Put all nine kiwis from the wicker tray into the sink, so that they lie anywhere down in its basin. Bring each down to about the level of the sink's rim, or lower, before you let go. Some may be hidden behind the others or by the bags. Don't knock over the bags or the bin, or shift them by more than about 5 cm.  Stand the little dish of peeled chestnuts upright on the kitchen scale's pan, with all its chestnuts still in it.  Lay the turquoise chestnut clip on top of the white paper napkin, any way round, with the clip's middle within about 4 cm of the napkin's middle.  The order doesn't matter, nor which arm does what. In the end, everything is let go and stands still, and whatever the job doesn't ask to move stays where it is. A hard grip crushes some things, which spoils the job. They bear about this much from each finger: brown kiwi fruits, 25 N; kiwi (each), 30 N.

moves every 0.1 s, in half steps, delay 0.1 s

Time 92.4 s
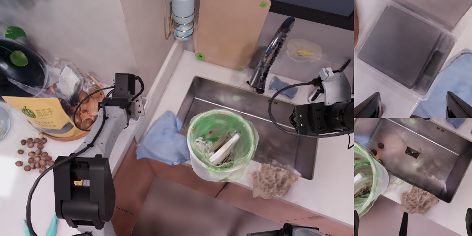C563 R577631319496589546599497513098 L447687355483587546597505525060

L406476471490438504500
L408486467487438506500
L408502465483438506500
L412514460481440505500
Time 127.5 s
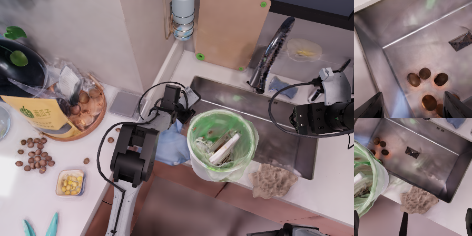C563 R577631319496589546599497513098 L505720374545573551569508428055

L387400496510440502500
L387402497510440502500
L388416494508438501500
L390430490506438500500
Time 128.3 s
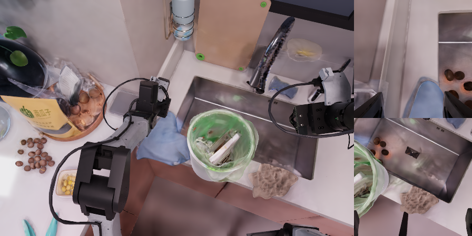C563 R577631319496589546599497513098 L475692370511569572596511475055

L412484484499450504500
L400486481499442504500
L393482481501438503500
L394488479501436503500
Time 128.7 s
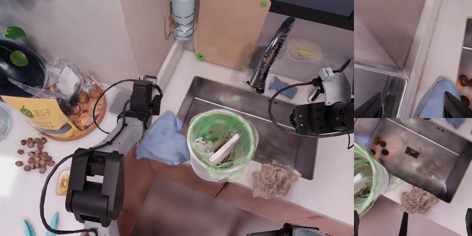C563 R577631319496589546599497513098 L464688368495568573599511497055

L397496478500436504500
L399504479500436504500
L399506479500436504500
L399504483500436504500
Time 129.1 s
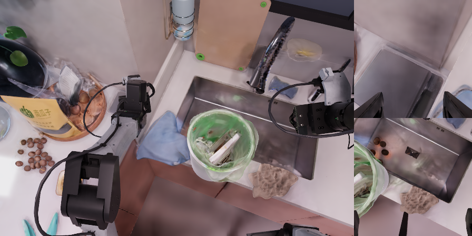C563 R577631319496589546599497513098 L451687366474567569596511525055

L398502487502436505500
L399506489502436505500
L400522486500436506500
L403538478495436507500
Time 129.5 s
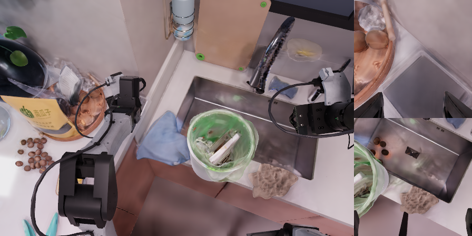C563 R577631319496589546599497513098 L438683365456564563585508551055

L402542476493436506500
L403540474493436506500
L403536474493436506500
L429534473493452506500
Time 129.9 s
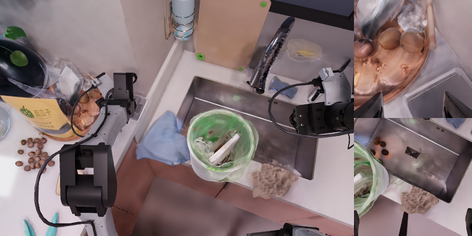C563 R577631319496589546599497513098 L425684364441564549568507573055

L436538472491456507500
L443540470489460506500
L441538476491460507500
L450536473488468508500
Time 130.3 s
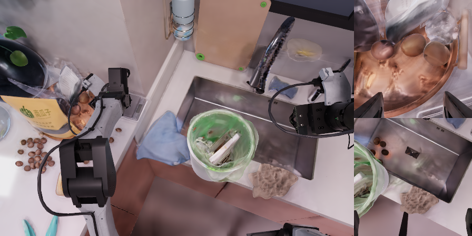C563 R577631319496589546599497513098 L417685362433564537552505585055

L455536473488472508500
L462534476488474508500
L463534481488476508500
L463534479488478508500
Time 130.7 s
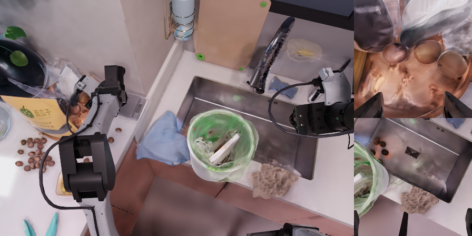C563 R577631319496589546599497513098 L412687361429564530541504591055

L464534477486478507500
L464534477486480507500
L465532479485480509500
L470532477485484509500
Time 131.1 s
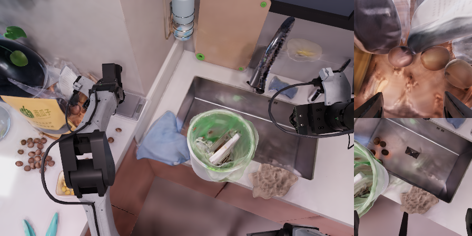C563 R577631319496589546599497513098 L409687361428564524534503594055

L478532480485488509500
L482530480485492509500
L483530482485494509500
L484528485485494509500
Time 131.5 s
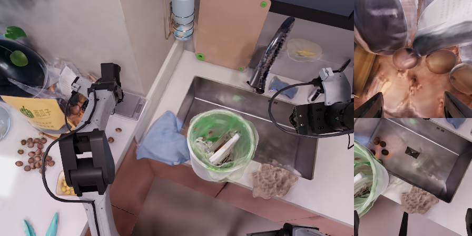C563 R577631319496589546599497513098 L408688360427564522531503595055

L485530483485494509500
L486526486486494507500
L490516487491496505500
L493500495
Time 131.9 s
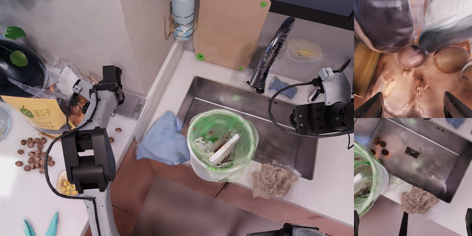C563 R577631319496589546599497513098 L406692358424563516529510595055

L498494499
L501494503
L501496503
L503496503
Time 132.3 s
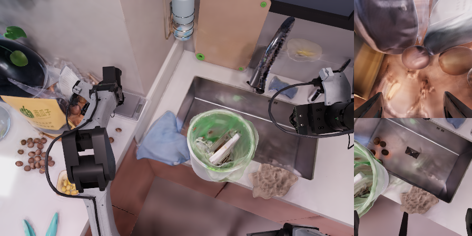C563 R577631319496589546599497513098 L406692358423562515528511596055

L503496503
L501496503
L501496503
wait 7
L490508504
L477518508
L457534511501500498495
L445550512499502497495
L450558512
L460564514494504498500
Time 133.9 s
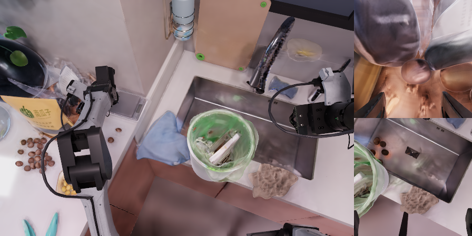C563 R577631319496589546599497513098 L399693359423562516526508596051

L472558515494504498500
L479550515496506499500
L481540514
L481536510
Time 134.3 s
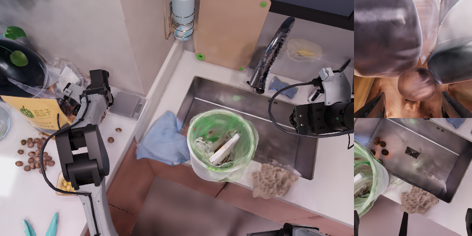C563 R577631319496589546599497513098 L394698360423562515527509596051

L483538506
L485542505
L487542506
L487540506
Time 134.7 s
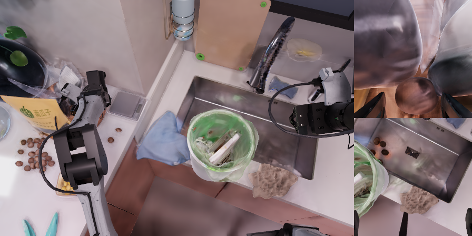C563 R577631319496589546599497513098 L391700361423562516527509596051

L489534506
L491530505497502497495
L496528505497502497495
L499528502497502497495
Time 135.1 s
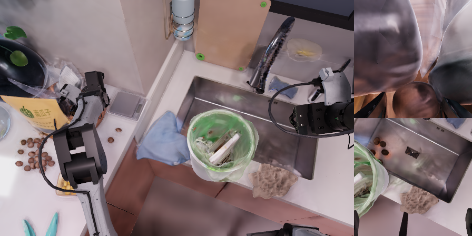C563 R577631319496589546599497513098 L390701362423562516527509596048

L500530500494502498495
L498530499494502498495
L499528497494502498495
L500526496495502496495
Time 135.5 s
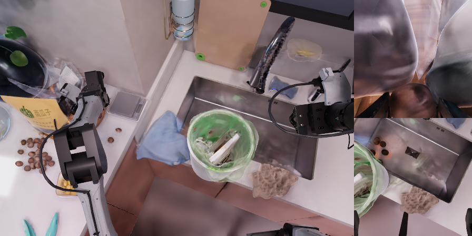C563 R577631319496589546599497513098 L390701363423561517527509596042

L502526494495500496495
L502524494495500496509
L503524493
L504524491495500496500
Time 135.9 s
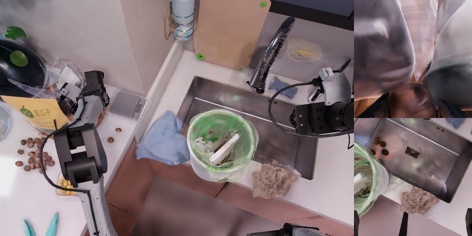C563 R577631319496589546599497513098 L389701363422561517528509596042

L504524491495500496500
L504524491495500496500
L504522491495500496500
L504522491495500496500
L504522491495500496500
L504522491495500496500
L504522491495500496500
L504522491495500496500
L504522489495500496500
L504522491495500496500
L504510491495500496500
L504498491495500496500
L506484491495500496500
L507472492495500496500
L510472487
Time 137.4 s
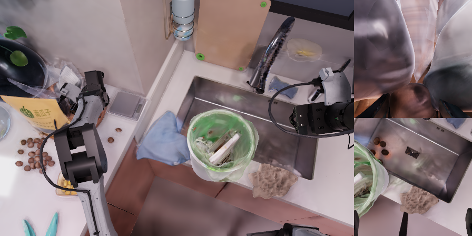C563 R577631319496589546599497513098 L389701363423561517527508596042

L516474483
L516474481
L516480481
L516486483
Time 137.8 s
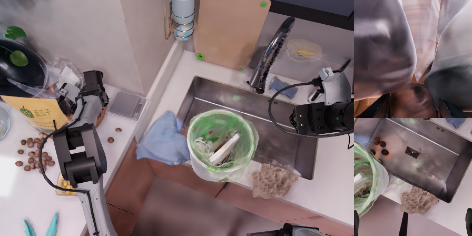C563 R577631319496589546599497513098 L389701363423562517527507596042

L516492483494502500500
L516494483494502500500
L514492482492502499514
L514492482490502498511
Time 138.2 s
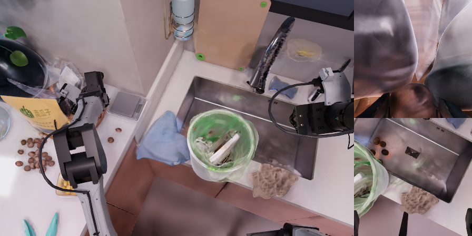C563 R577631319496589546599497513098 L390702362423561517527507596045

L512484487494500500505
L503462503504500506500
L503460503504500506500
L501460503502500505500
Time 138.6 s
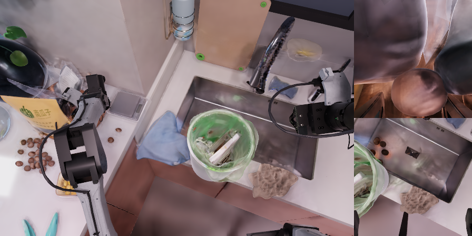C563 R577631319496589546599497513098 L391706360425565515528511595053

L499462502504498506500
L497462501504498506500
L497462503504498506500
L495464507507498505500
L496466509509498506500
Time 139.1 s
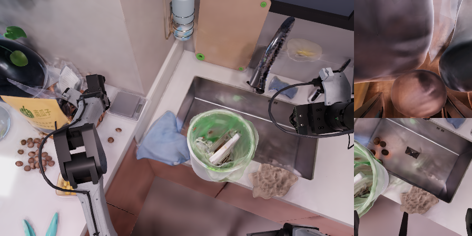C563 R577631319496589546599497513098 L391705359425565513528513595053

L497472512509500506500
L498482510507500503500
L500492511
L501500507
